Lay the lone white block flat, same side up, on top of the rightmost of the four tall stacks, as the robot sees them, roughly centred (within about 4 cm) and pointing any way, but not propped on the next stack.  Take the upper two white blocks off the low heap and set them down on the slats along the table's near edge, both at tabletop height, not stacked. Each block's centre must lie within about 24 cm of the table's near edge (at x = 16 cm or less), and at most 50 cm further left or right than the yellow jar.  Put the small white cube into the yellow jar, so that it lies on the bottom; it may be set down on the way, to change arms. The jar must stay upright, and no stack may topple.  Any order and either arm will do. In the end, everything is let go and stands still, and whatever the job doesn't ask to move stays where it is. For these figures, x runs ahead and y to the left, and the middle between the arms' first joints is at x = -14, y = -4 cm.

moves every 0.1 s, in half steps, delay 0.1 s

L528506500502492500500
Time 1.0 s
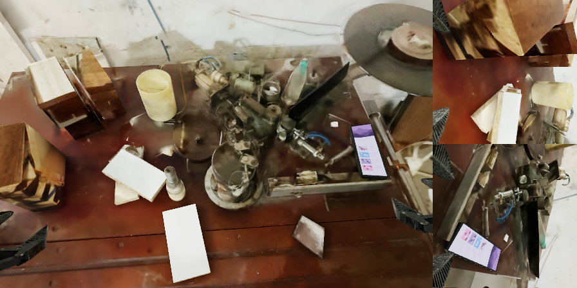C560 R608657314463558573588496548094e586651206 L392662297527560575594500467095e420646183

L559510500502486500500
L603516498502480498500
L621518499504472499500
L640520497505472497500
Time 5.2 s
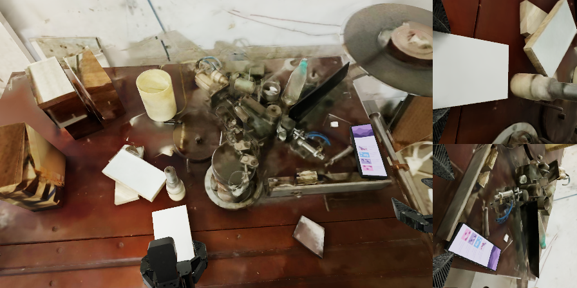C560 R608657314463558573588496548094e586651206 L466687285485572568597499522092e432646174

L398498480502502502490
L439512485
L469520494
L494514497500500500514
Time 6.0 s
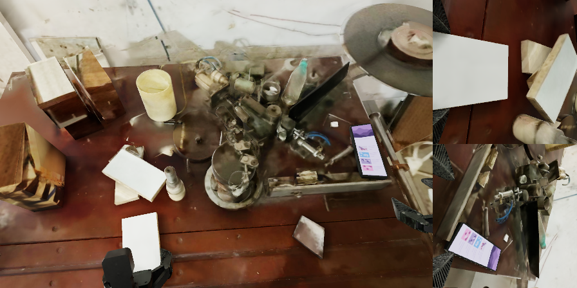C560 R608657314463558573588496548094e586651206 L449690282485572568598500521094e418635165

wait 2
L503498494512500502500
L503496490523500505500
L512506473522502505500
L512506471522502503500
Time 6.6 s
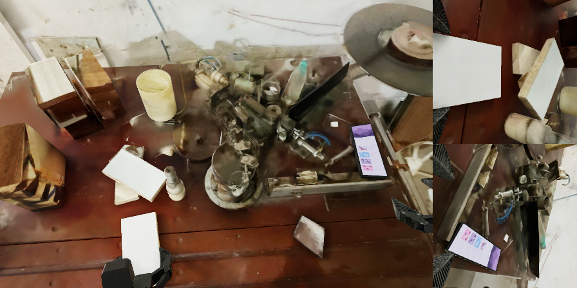C560 R608657314463558573588496548094e586651206 L448688282483562577598500522094e417632161

L510506473524502503500
L508508473523500505500
L507510481512500504460
L506512489500500500460
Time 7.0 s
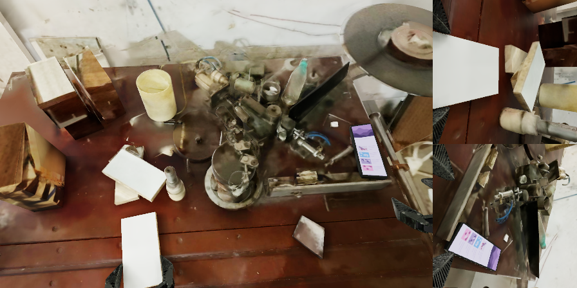C560 R608657314463558573588496548094e586651206 L450687278481547587598500521093e417626155

L500502500498500500460
L500502500500500500460
L500502500500500498460
hold
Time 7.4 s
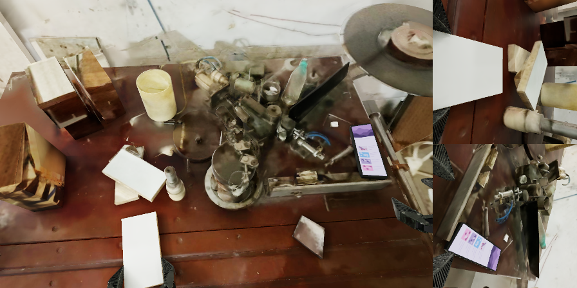C560 R608657314463558573588496548094e586651206 L450688278482546587598500521092e417626154

hold
hold
hold
L496476499500498500490
L492448499500494500490
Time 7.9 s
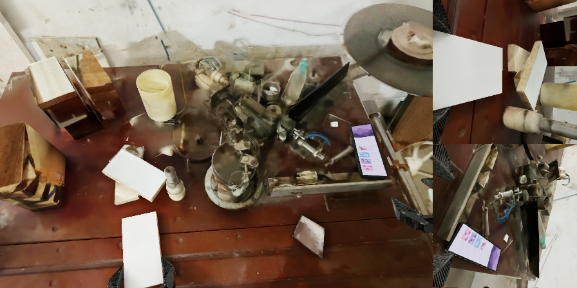C560 R608657314463558573588496548094e586651206 L450688277482547586598500521092e417626154

L463416519502486500490
L436402538502480500490
L431398571506478501490
L440402597508478501490e544588561
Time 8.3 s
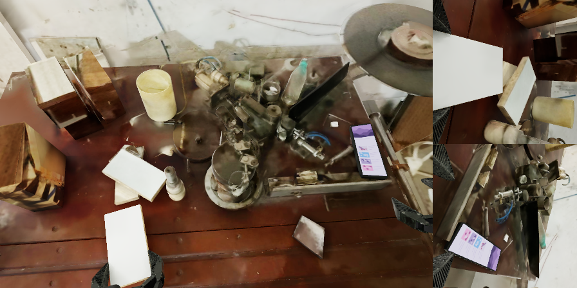C560 R608657314463558573588496548094e586651206 L442675280473550582595501531092e417627156

L455408621510480501490e560620607
L465410632510480501490
L478418640510482501490
L484422643510484501490
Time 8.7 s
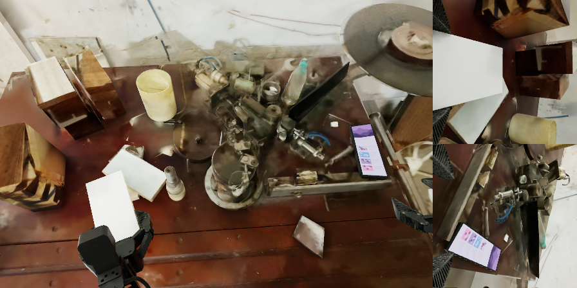C560 R608657314463558573588496548094e586651206 L435663301462550578590502543092e428645176

L490432642510486499490e543542684
L492438640508488499490e534516672
L497448637506490501490
L497450637506488499490
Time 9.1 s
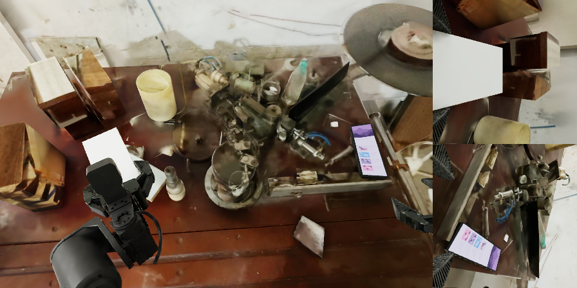C560 R608657314463558573588496548094e586651206 L433654328455548575586501551092e437654210

L493454636504488501490
L491456636504490501490
L485458635504490501490
L479462632502490500490e494434614
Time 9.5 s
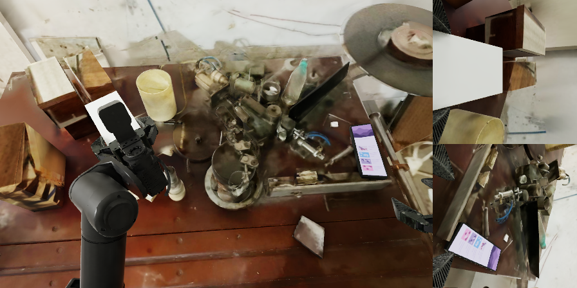C560 R608657314463558573588496548094e586651206 L432648354450548572582501557092e442648237

L468464631502490500490e483424609
L456464629504490501490
L440466623504492503490
L435470618504492503490
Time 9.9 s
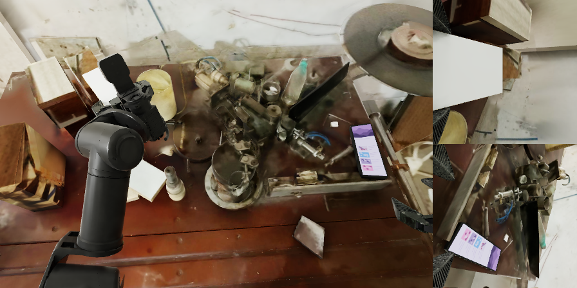C560 R608657314463558573588496548094e586651206 L425644380446548569579500561092e441633257

L427474603502492502490
L429476587502492500490e489390567
L443474563502494500490e491406549
L450472541501496504490
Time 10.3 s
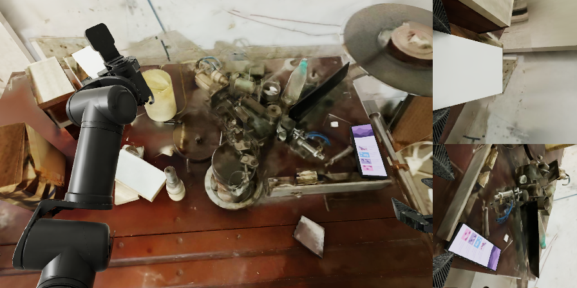C560 R608657314463558573588496548094e586651206 L413643399444549567576499565092e440615271

L475478523
L493484509
L501486504
L499488504
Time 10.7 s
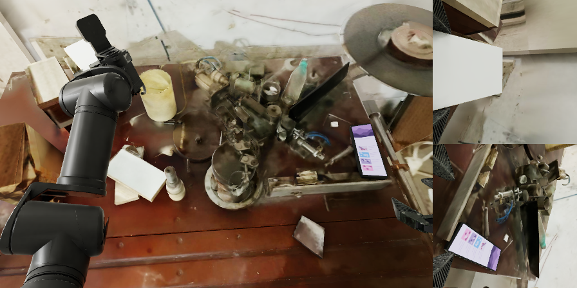C560 R608657314463558573588496548094e586651206 L408642402443549566576500565092e440607275

L499488504
L497488504
L499490504
L500492502
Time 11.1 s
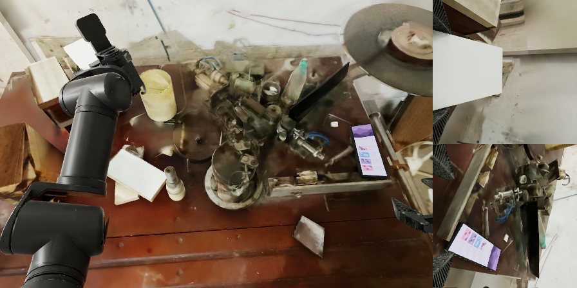C560 R608657314463558573588496548094e586651206 L408641403442548566576500566092e440607275

hold
hold
hold
hold
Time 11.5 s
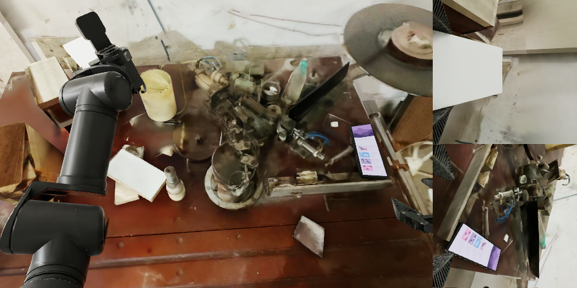C560 R608657314463558573588496548094e586651206 L409640403442547567576500565092e440607275

L491520495
L483536490
L485538492
L494530497
L500518500
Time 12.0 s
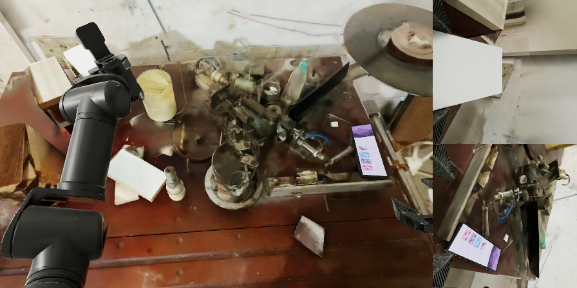C560 R608657314463558573588496548094e586651206 L406646402442547566575500566092e439610273

L502514500
L502506500500500500514
L502504500
Le490494501
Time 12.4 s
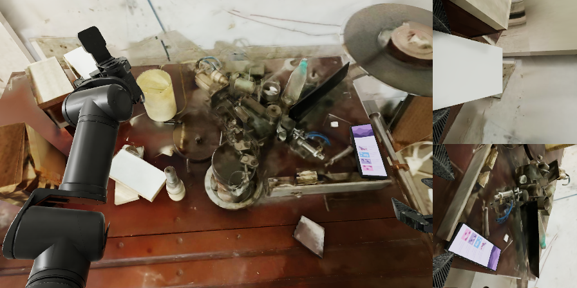C560 R608657314463558573588496548094e586651206 L406648402442547566575500566092e440610273

Le490494501
L494500499
hold
L502504498
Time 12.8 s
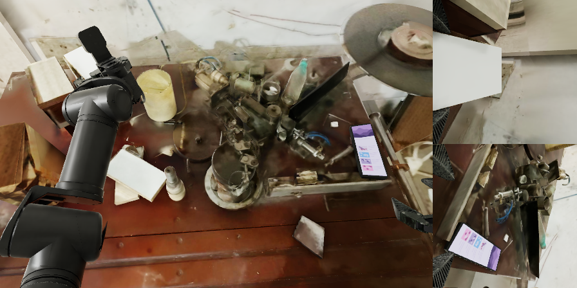C560 R608657314463558573588496548094e586651206 L406648402442547567575500566094e439609274

hold
hold
hold
hold
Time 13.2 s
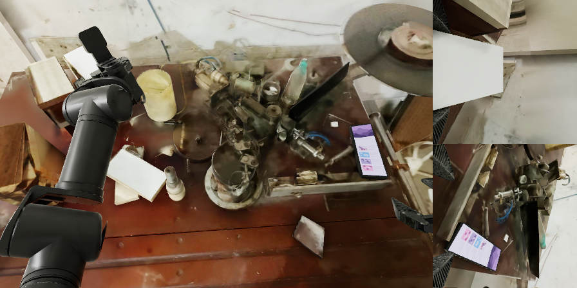C560 R608657314463558573588496548094e586651206 L406648402442547567576500565094e439609273

hold
L500474500
L500446500
L505432497497518504500
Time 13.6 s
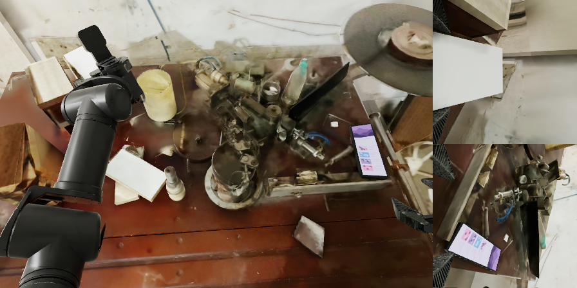C560 R608657314463558573588496548094e586651206 L406646401442548566575501566094e437610273

L509436491493536509500
L515462468486552514500
L529484452481562518500
L529502439481566520500
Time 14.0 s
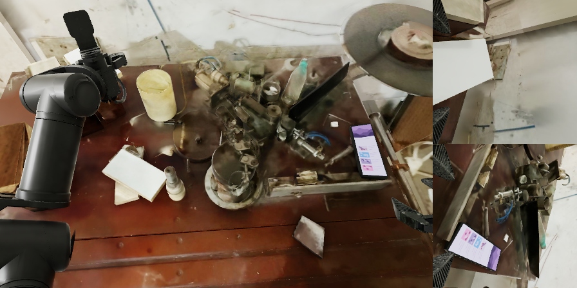C560 R608657314463558573588496548094e586651206 L410636398460551577591510540094e423611268

L531512436481568520500
L530520433481566520500
L527522435481564520500
L525522439481566522500
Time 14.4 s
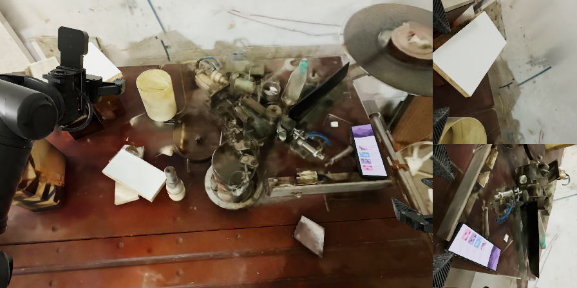C560 R608657314463558573588496548094e586651206 L418639385494559581597523490094e404607257

L522520441481566522500
L522524441479566519500
L522526443479566519500
L520528444481566520500
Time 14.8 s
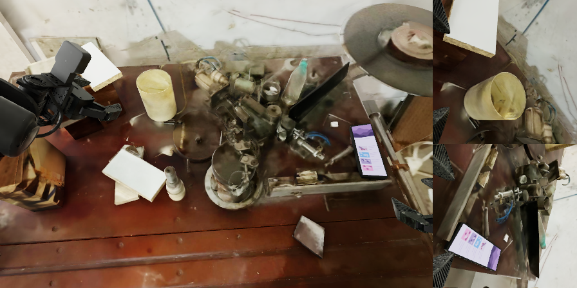C560 R608657314463558573588496548094e586651206 L425644372524571566576529442094e393597250

L518530444481564520500e494486497
L518536440479564519500e505498507
L525538439479564517500
L525544435480566515500
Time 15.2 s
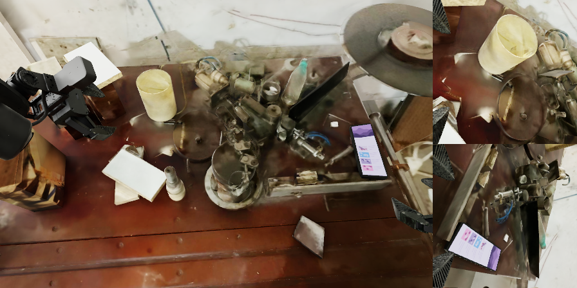C560 R608657314463558573588496548094e586651206 L430650359540583539534526410094e392594250

L526544433482566516500
L529552425481564518500
L536556416479564517500
L538560412482558516500
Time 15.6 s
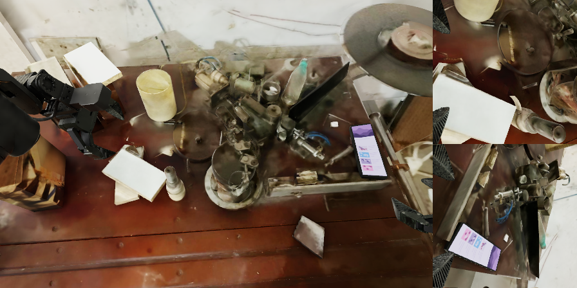C560 R608657314463558573588496548094e586651206 L436660344541591506485514402094e396595254

L538558412484552514500
L532546428488538510500
L525534451491524507500e506520499
L512516475495512503500e504514499
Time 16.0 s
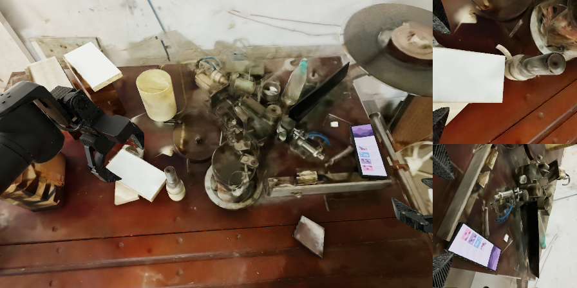C560 R608657314463558573588496548094e586651206 L443670328531594485454502411094e399597257

L507506493
hold
hold
hold
